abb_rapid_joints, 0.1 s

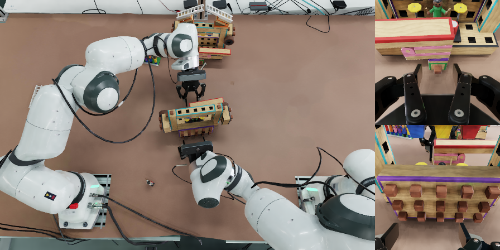R joints -49 -50 129 -123 -50 158 132, 224 40 39, 79 14 -60, 17 -99 0, 88. L joints -23 63 -23 -64 -12 91 135, 402 48 51, -72 -7 -69, -13 99 3, 51. Camera -49 58 1044, 33 1 -95, 1 -100 -1
T_ROB_R: MoveAbsJ [-48.8,-49.6,128.9,-123.2,-50.4,158.3,131.9], vmax, fine, tool0;
T_ROB_R: g_MoveTo 88.4;
T_ROB_L: MoveAbsJ [-22.5,62.8,-22.8,-63.9,-11.5,90.7,135.3], vmax, fine, tool0;
T_ROB_L: g_MoveTo 50.5;

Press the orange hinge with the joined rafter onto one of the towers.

T_ROB_R: MoveAbsJ [-47.1,-45.1,128.1,-127.0,-50.6,157.3,130.8], vmax, fine, tool0;
T_ROB_L: MoveAbsJ [-23.2,65.4,-22.6,-58.9,-11.3,87.6,134.9], vmax, fine, tool0;
T_ROB_L: g_MoveTo 50.6;
